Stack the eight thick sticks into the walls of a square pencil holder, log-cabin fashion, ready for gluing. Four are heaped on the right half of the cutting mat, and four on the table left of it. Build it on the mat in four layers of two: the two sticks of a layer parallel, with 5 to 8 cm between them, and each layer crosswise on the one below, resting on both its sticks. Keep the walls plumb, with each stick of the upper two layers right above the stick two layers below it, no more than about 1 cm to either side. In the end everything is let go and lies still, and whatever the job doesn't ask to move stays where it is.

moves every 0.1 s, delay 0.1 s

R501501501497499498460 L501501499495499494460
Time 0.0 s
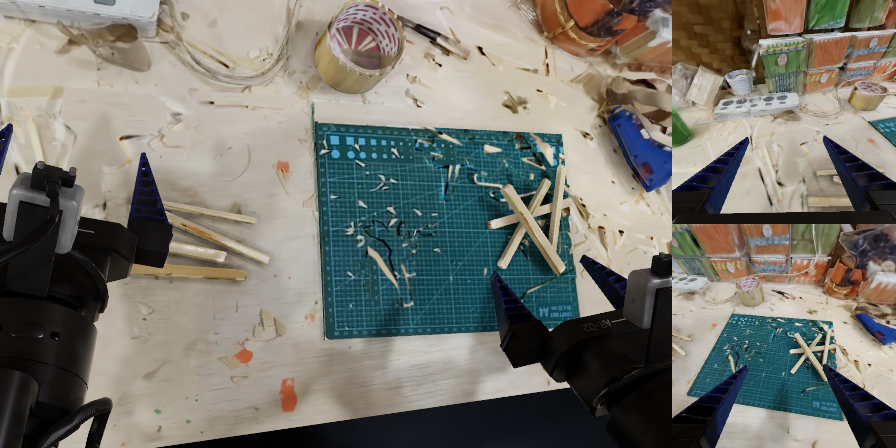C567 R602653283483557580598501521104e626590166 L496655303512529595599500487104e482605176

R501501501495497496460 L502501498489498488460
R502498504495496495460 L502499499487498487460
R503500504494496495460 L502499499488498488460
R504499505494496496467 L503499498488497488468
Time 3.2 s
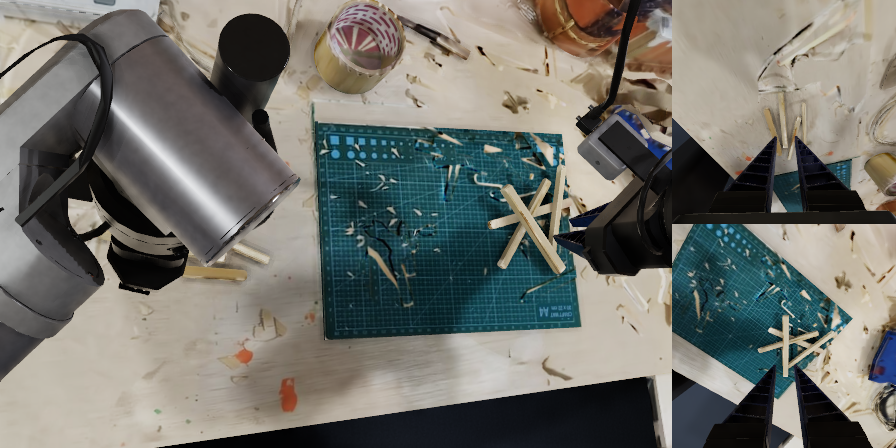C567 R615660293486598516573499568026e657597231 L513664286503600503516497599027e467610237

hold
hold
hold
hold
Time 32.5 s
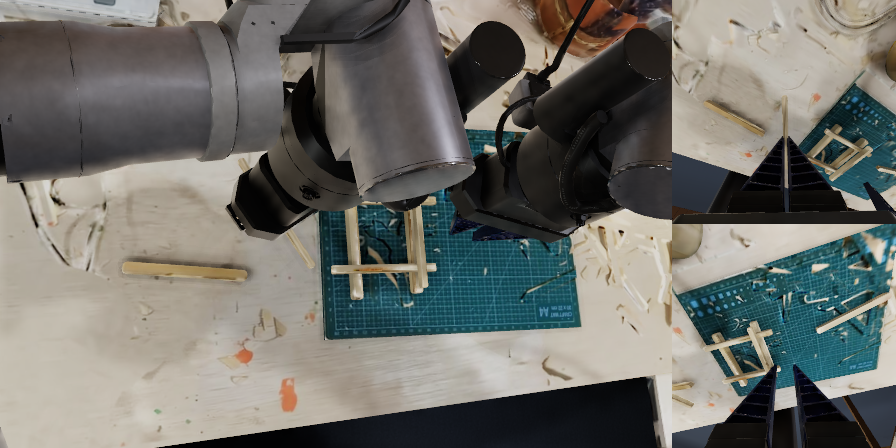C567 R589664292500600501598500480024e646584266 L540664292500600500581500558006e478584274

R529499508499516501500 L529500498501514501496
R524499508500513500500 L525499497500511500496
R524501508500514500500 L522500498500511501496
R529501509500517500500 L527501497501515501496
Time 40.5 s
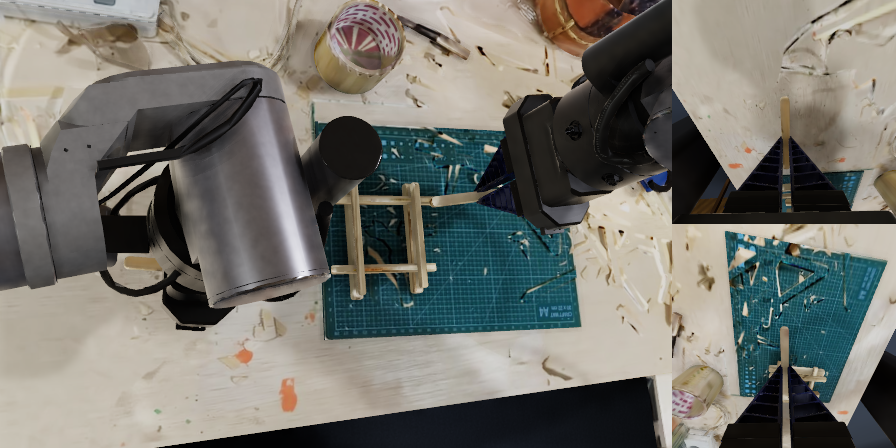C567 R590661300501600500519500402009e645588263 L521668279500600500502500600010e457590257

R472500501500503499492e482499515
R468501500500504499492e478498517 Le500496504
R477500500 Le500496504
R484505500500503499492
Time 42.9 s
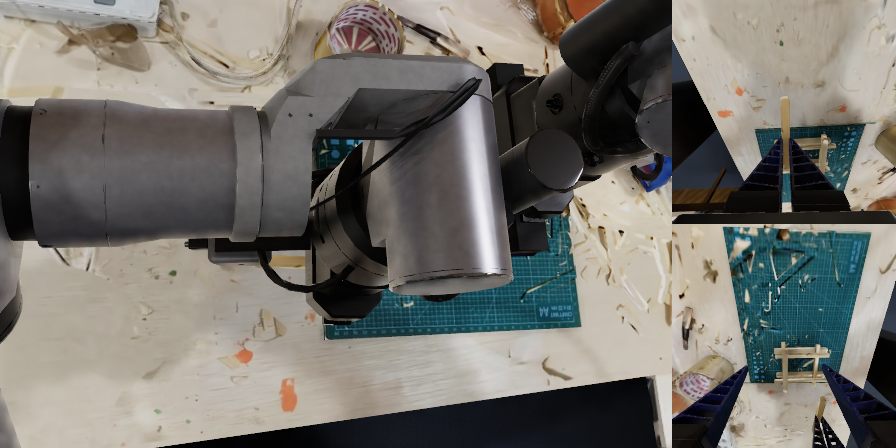C567 R586654301503600499507499400102e644580270 L550661280501600499498501600010e481591271

R522497500e518487492 L531501502500499500492
R521499501 L533500502501498500492e532493508
R515501500 L525500501e524490508
R513501500 L520505502
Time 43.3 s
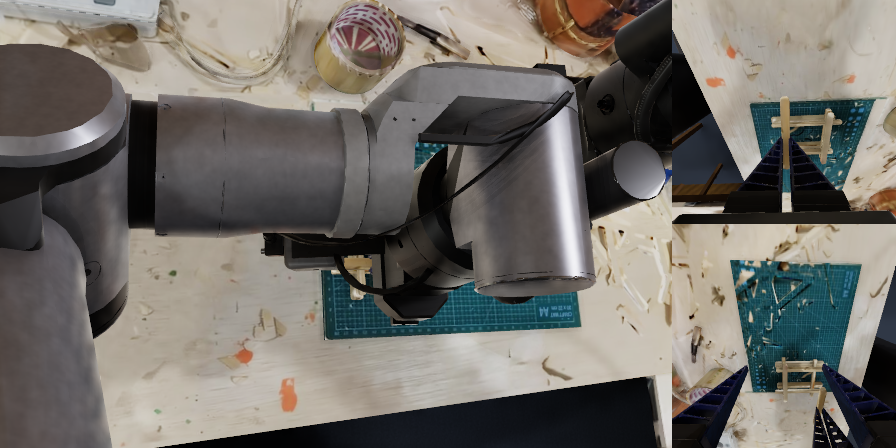C567 R595653302503600500507499400102e650576267 L563661281502600500496500600010e494591273

R514500500 L521509502500498500492
R515500500 L519510500
R512500500 L512510501500498500491
R509501500 L505511500e506497501
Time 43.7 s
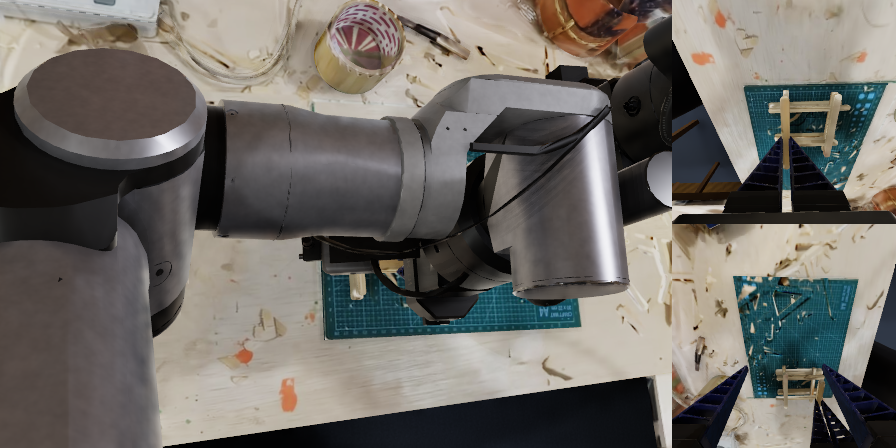C567 R600653302503600499507499400102e654575265 L570665281502600500494500600010e501590274

R507500500 L502512500e502497502
R505500500 L498510501
R504501500 L499506501
R502501500 L500503500500500500515
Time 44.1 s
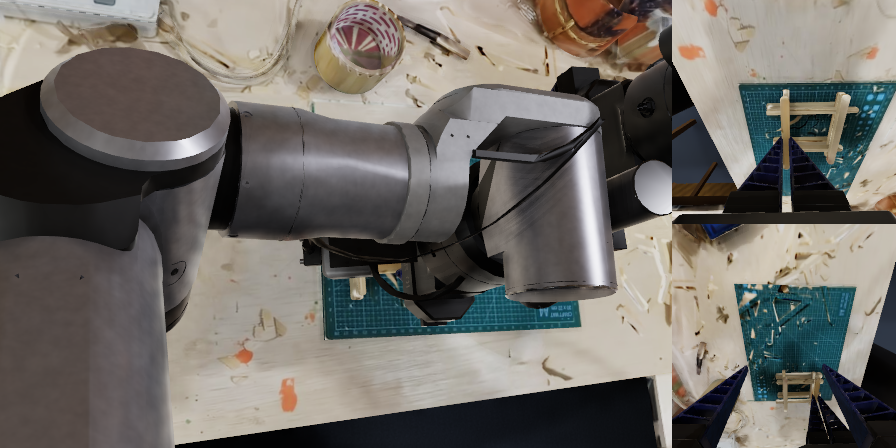C567 R603653302503600500507499400102e655574263 L571668281502600500493500600010e503590274

L500500500500500500515
L501491499500501500511
L501482499
L495473501500500499540e492484510
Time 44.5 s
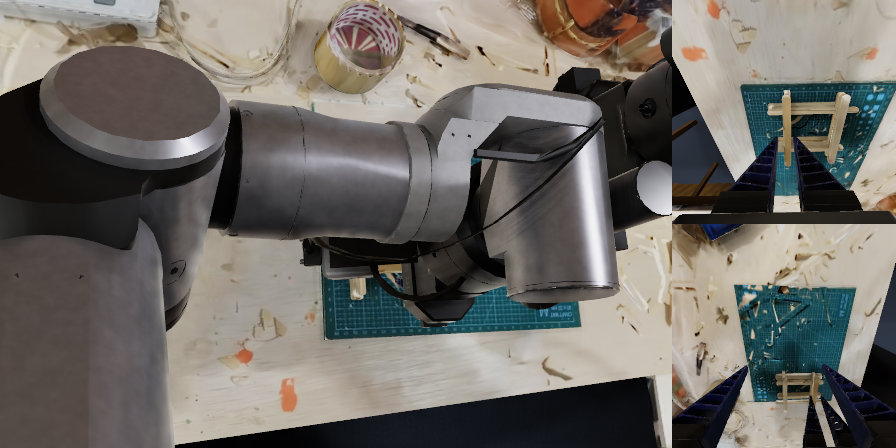C567 R603653302503600499507499400102e656574263 L571667281502600500493500600023e502589274

L488469501500500500540e486482512
L491480502501500500540
L492484499500500499540
L487484499500500500535
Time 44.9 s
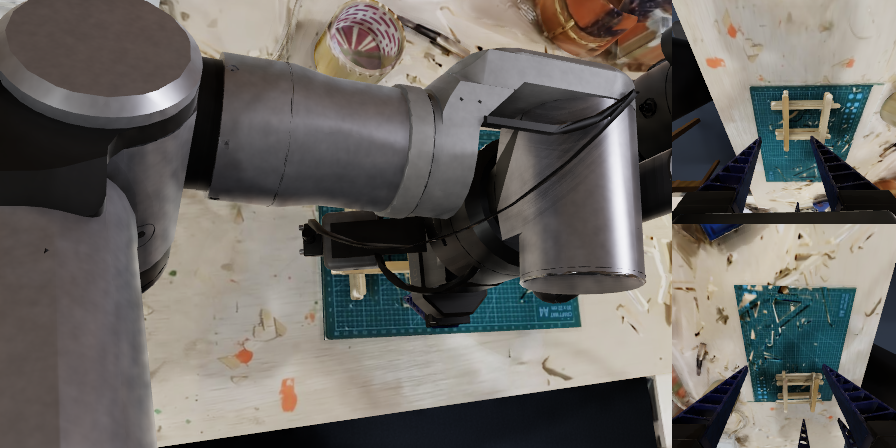C567 R603653302503600499507499400102e656574263 L568657281503600500493500600077e498584278

L487483501500500500519
L491486499500501500505e490486506
L493490500e493486506
L494492501
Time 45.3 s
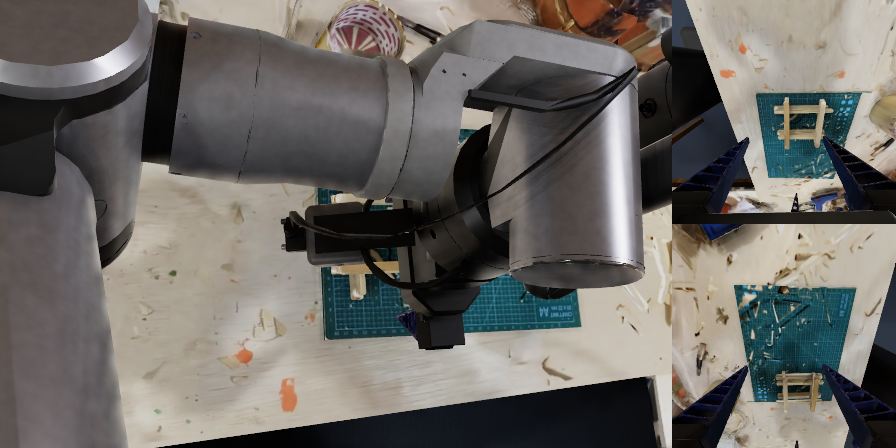C567 R603653302503600499507499400102e656574263 L563651281502600499493501600103e493580279

L494494500
L495494500
L496494500
L497495500
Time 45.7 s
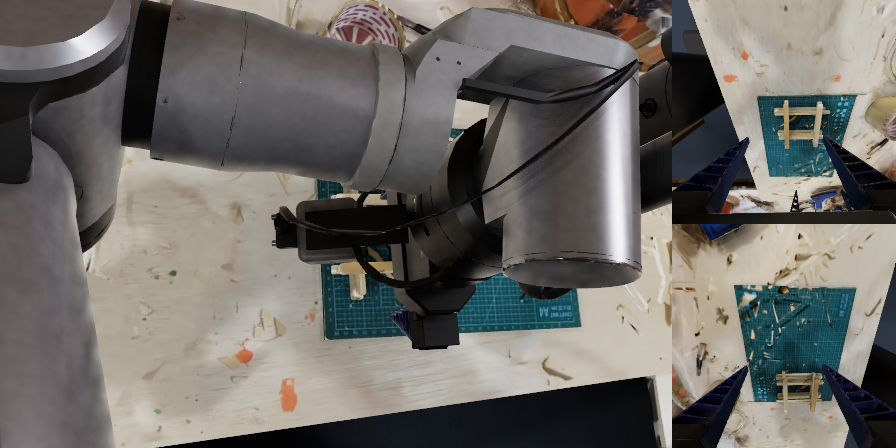C567 R603653302503600499507499400102e656574263 L561649281502600500493501600103e491578280

L497495500e496490504
L496495500e496488504
L497496501
hold
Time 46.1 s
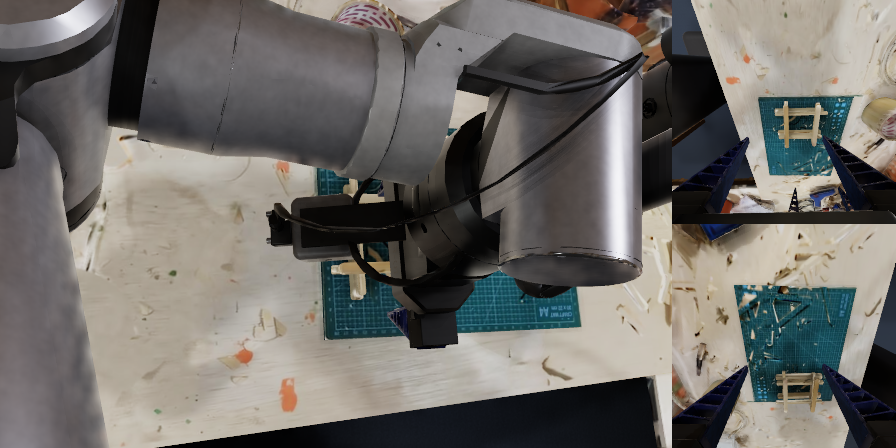C567 R603653302503600499507499400102e656574263 L559647281502600500493500600103e490575281

hold
hold
hold
hold
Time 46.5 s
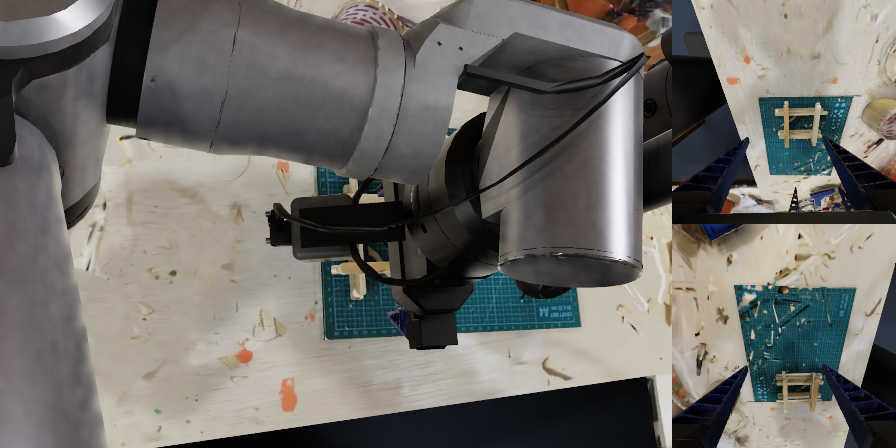C567 R603653302503600499507499400102e656574263 L559647280502600500493500600103e490575281

hold
hold
hold
hold
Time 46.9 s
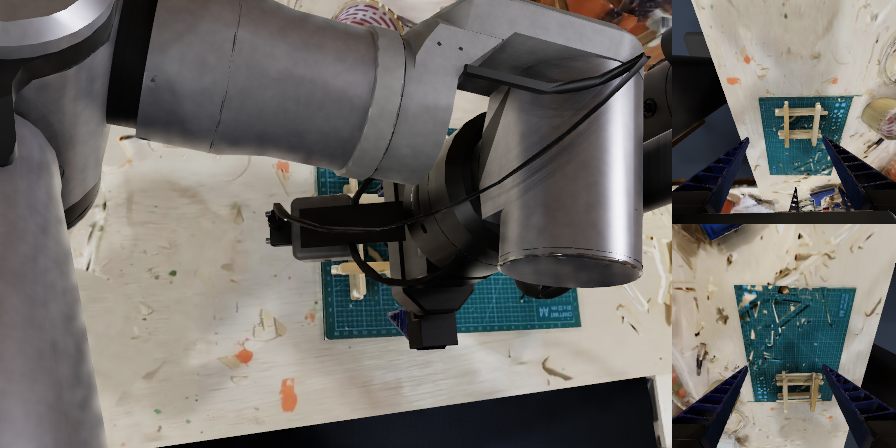C567 R603653302503600499507499400102e656574263 L559647280502600500493500600103e490575281

hold
hold
hold
hold
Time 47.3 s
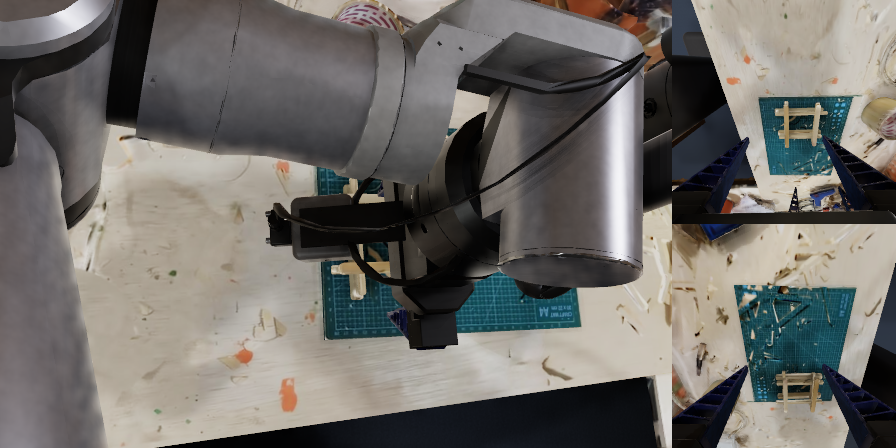C567 R603653302503600499507499400102e656574263 L559647280502600500493500600103e490575281

done
